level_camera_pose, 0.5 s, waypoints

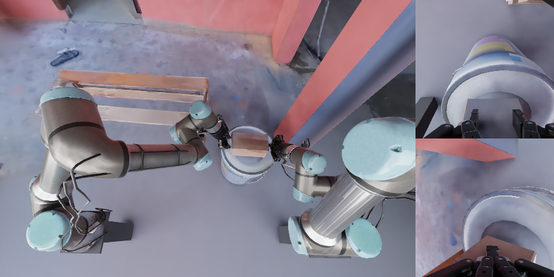R 312 880 394, -20 80 57, -7 57 -82, 1. L 106 892 416, 46 89 -4, 8 0 100, 49. Camera 1339, 0 90 44, 100 0 0
R578720348480580557493557418001 L527723354546589496508500600049

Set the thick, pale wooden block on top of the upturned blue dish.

R582722351479579557493557418000 L532723356547588496509500600049
